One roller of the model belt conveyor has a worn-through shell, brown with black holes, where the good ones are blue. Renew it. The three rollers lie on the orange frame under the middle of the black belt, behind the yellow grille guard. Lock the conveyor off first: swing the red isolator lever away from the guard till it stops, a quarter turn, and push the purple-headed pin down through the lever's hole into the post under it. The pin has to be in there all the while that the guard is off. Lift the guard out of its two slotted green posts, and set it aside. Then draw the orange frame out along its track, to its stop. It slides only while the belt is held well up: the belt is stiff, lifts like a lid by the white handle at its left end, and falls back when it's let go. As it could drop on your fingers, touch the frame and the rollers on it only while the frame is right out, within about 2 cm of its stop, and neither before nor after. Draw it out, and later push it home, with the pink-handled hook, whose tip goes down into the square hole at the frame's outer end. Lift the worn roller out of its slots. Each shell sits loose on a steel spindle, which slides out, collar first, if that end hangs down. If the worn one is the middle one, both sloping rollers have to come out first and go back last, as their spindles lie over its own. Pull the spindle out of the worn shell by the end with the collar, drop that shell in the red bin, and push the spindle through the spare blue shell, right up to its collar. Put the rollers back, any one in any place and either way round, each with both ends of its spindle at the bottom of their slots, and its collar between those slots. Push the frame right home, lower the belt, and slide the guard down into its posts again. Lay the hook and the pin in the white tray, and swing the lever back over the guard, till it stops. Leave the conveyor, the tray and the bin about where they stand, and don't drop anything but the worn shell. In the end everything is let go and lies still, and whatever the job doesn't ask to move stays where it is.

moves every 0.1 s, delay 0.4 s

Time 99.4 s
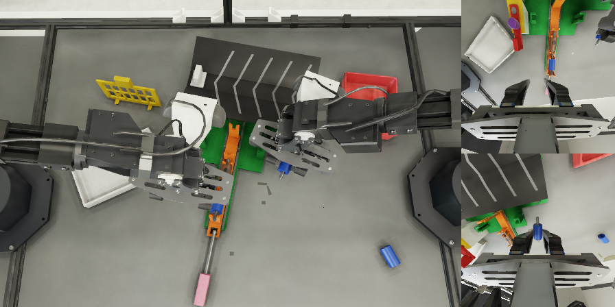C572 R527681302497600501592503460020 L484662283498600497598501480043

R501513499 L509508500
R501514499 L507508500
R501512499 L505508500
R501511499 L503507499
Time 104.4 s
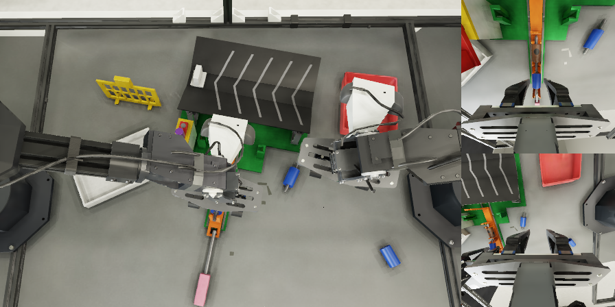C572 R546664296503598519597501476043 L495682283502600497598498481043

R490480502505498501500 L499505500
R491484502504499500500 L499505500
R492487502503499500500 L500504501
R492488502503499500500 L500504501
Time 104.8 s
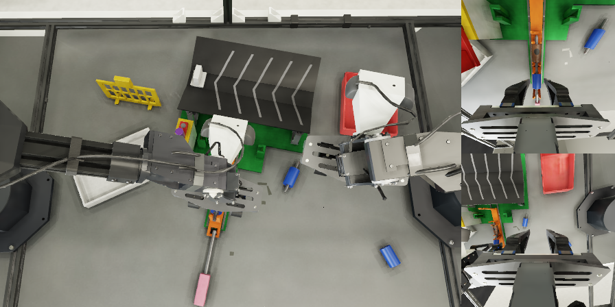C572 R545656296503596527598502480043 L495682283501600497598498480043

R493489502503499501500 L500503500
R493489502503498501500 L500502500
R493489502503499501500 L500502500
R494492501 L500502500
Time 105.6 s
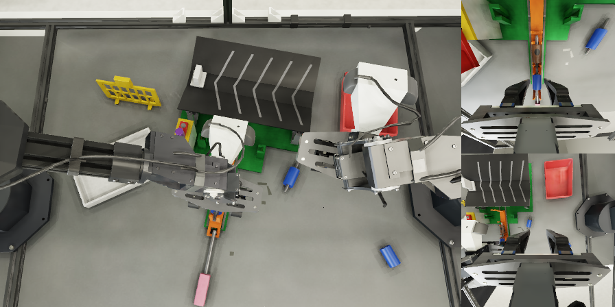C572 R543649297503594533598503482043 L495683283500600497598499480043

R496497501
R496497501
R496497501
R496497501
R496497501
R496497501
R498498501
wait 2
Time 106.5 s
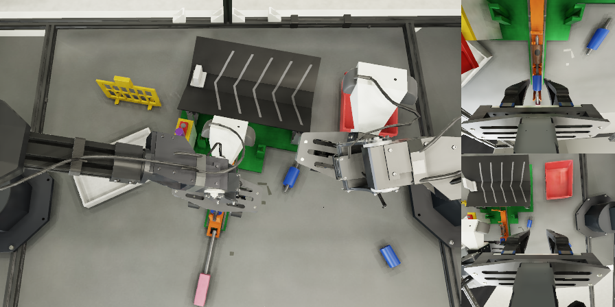C572 R542648297503594534598503482043 L495684283500600497598500480043

hold
L500500500500500500460
L500500499500500500460
L500500500500500500470
L500500500500500500480
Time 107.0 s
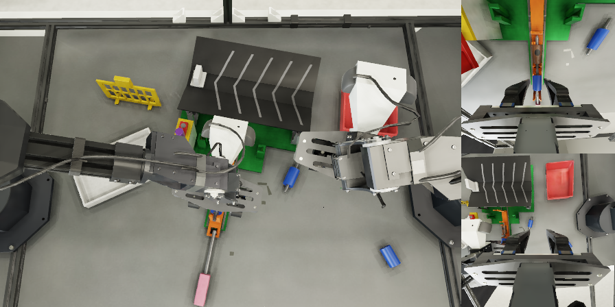C572 R542648297503594534598504482043 L495684283500600497598500480043

L500500500500500500480
L500500499500500500480
L500499500502500499490
L500498500504500499490
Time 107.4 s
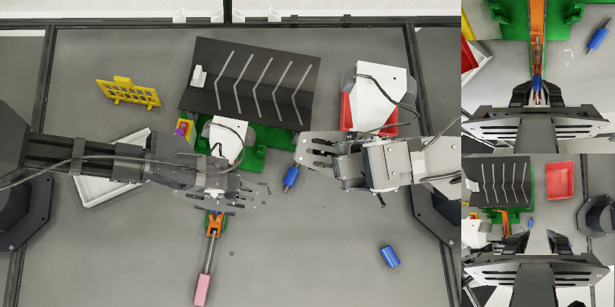C572 R542647297502594534598504482043 L495684284500600497598500480020

L500496500509500498490
L501494500513500497490
L500489501516501496490
L500484501518501495490
L500476500517501495490
L499471500516501496490
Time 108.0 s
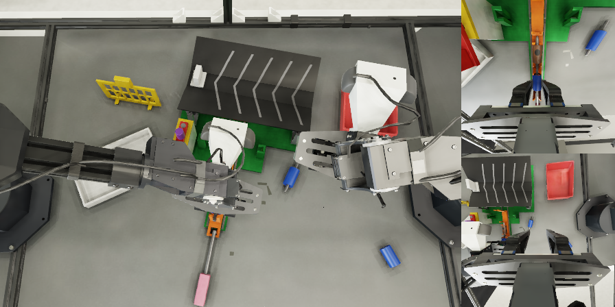C572 R542647297502594534598504483043 L495683284501600504598500481020

L500465500511501497490
L502460499506501497490
L502469499502501497490
L502480498501501497490
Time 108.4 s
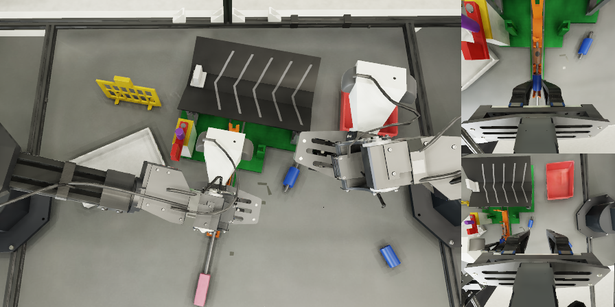C572 R542647297502594534598504483043 L495679284504597524598500481020

L503488498
L503490498
L503491498
L502491498
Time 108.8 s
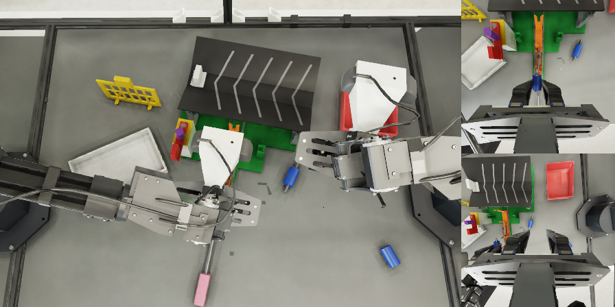C572 R542647297502594534598504483043 L494671284505595531598501481020

L502491498
L502491497
L502492498
L502491498
L502492497
L502492497
L502492498
L502492497
L502492497
L502492497
R493504500 L497490494
R486507501 L491487490
R475513502 L479489484
R467517504 L470494480
R465518504 L468496478
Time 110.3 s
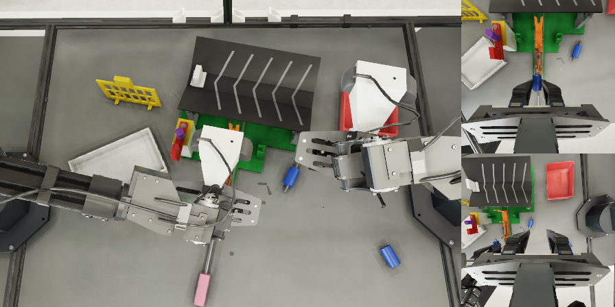C572 R541648297502594534598504483043 L494670284506595531598500480020

R464518504 L467503479
R463518505 L467510479
R462519506 L467514479
R474513505 L476511486
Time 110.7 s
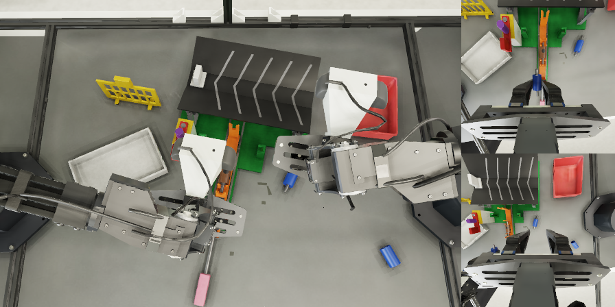C572 R533652297503594534598503483043 L488667279507595531598499480020

R474512504 L478515487
R469514504 L476521487
R463517505 L472526483
R474511505 L479518487
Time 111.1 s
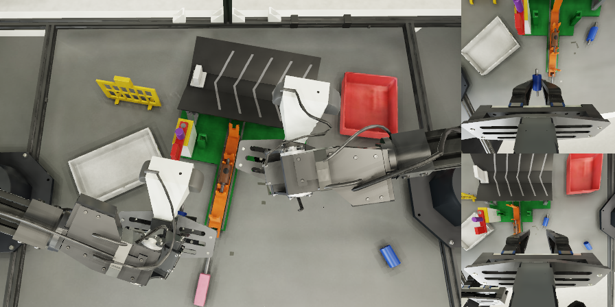C572 R521659298503594534598503483043 L477669272508595531598499480020

R474512505 L484519491
R470513505 L486523494
R468515505 L487525494
R475511504 L488523494
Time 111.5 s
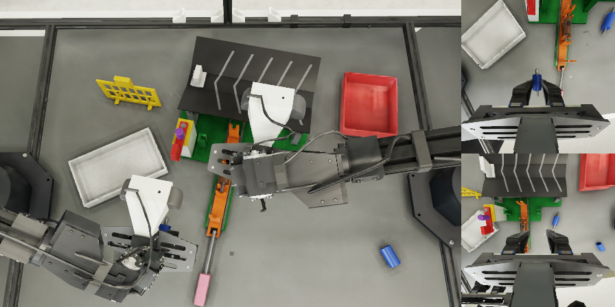C572 R510664299503594534599503483043 L469676267508595531598498480020

R484512504 L491521498
R492513504 L494519501502501502490
R495513503 L495517502
R496510503 L495515501
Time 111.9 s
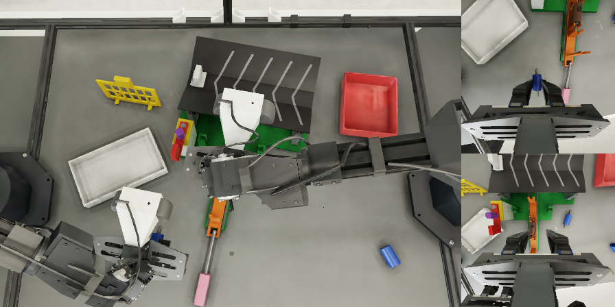C572 R500670299503594534599503483043 L466682264509595530598497480020

R498508503 L495513501
R499507503 L495512501
R500505503 L495510501
R501502503 L495511501
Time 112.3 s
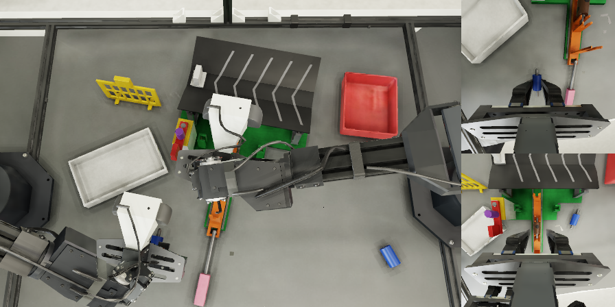C572 R497675300503594534599503484043 L465686264509595531598497479020

R502500503 L495513501
R502499503 L495514501
R502499503 L495512501
R502499503 L495508501
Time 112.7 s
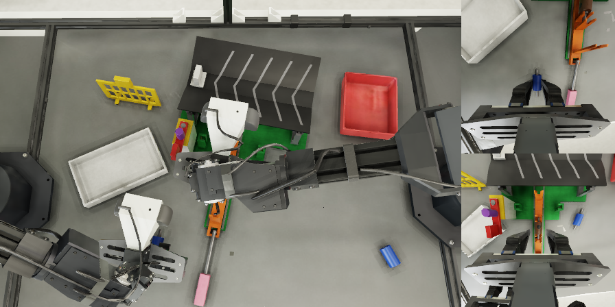C572 R496678300502594534599503484043 L465688264510595531598497479020

R502499503 L494507501
R502499503 L495506501
R502499503 L494506502
R501499501 L494506502
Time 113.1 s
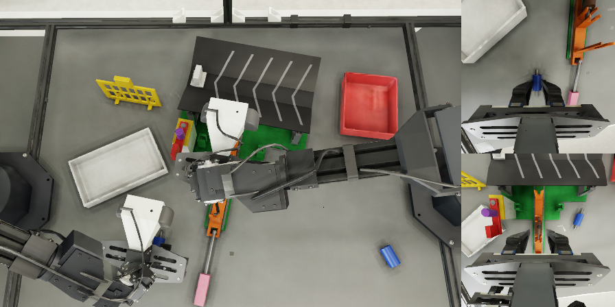C572 R496678300502594534599503484043 L465691263510595531598497479020

L495506501
L495505501
R500498501 L495505501
R500498501 L496505501
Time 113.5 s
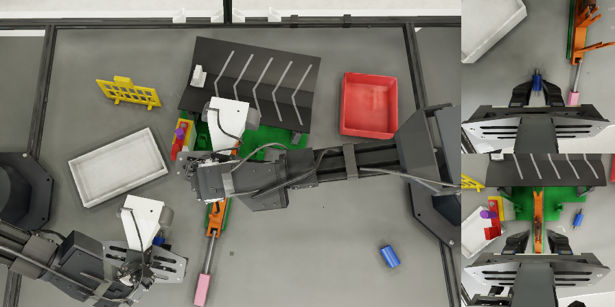C572 R496678300503594534599503483043 L465691263510595531598497479020

L495506501
R500497500 L495506502
L495506502
L495505501
L495505501
L495505501
L494507502
R500498500 L492510503
R500498500 L493508503
L496506501
L497504501501500501524
L497504501501500501524
L496504501501500501519
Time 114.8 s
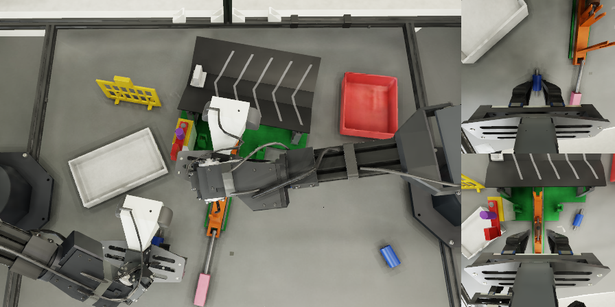C572 R497678300503594534598503483043 L464692264509595531598497479020

L496504501
L497504501
L496504501
L496504501
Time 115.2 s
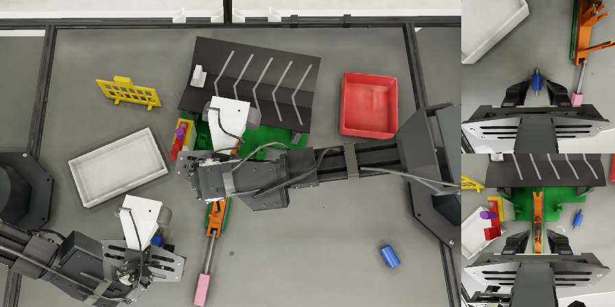C572 R497678300503594534598503483043 L464692264509595531598497479041

L496504501
L497503500
L496499501
L498494500
L499483500
L500471499
L503461497
L504456497
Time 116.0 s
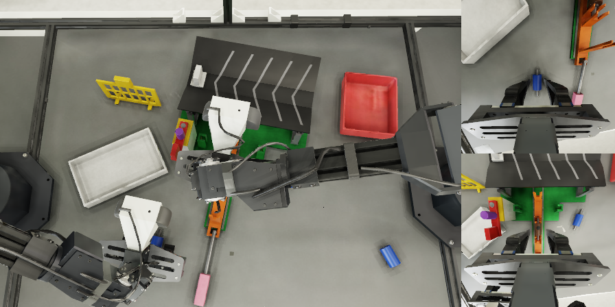C572 R497678300503594534598503483043 L464692264509594532598498479043

L503462497
R500501500 L503462497
R500505500 L502459498
R500507500 L502455498
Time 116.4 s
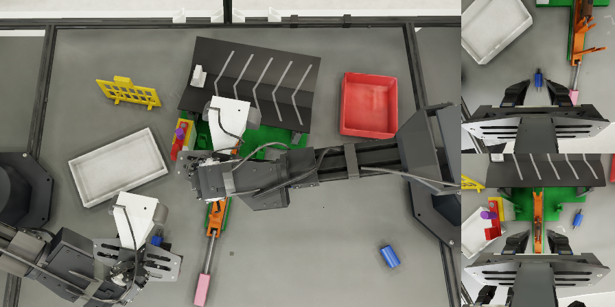C572 R497678300503594534598503483043 L463683264507594533598500479043

R500512500 L502454498
R500516500 L502454498
R501521500 L502454498
R501518500 L502470498
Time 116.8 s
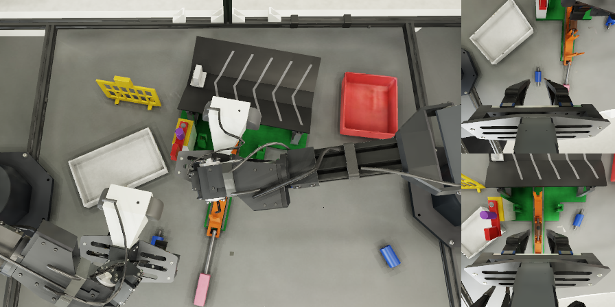C572 R496678300502594534598504483043 L463670264507594533598500479043

R502517500 L502473498
R502516499 L502473498
R502517500 L502472498
R502516500 L502476498
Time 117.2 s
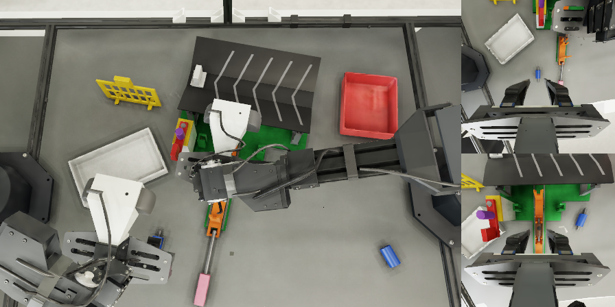C572 R496681300501594534598505483043 L463656264507594533598500479043

R502514500 L502479498
R502513500 L502482498
R502512500 L502485498
R503514500 L501489498
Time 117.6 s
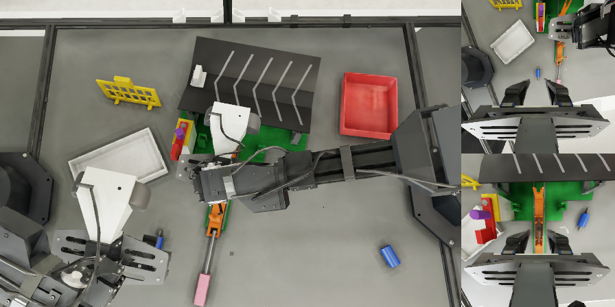C572 R496683300501594534598505483043 L464648264507594533598500480043

R503516500 L501493498
R503518500 L501495498
R502518500 L502496498
R502515500 L502495499
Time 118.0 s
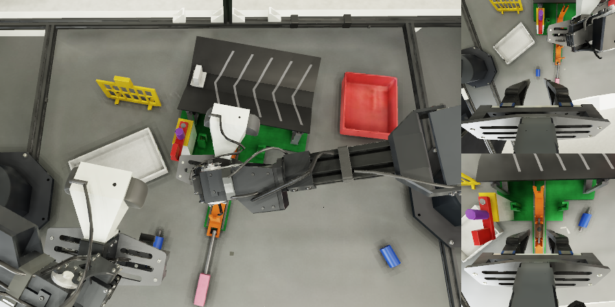C572 R496685300501594534598505483043 L464644264507594533598500480043

R502512499 L502496498
R502510500 L502495498
R502509500 L502496498
R502509500 L502496499
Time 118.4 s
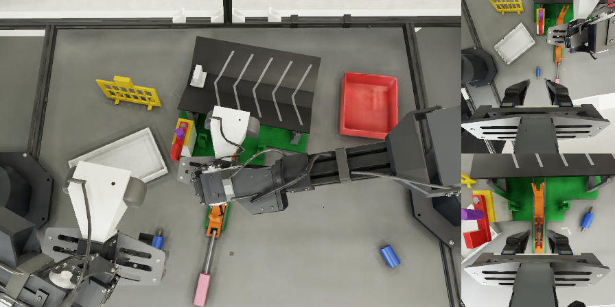C572 R496687300501594534598505483043 L464643264507594533598500480043

R502509500 L502496498
R502509500 L502496499
R502507500 L502496498
R501504499 L502496498
L502496499
L502496499
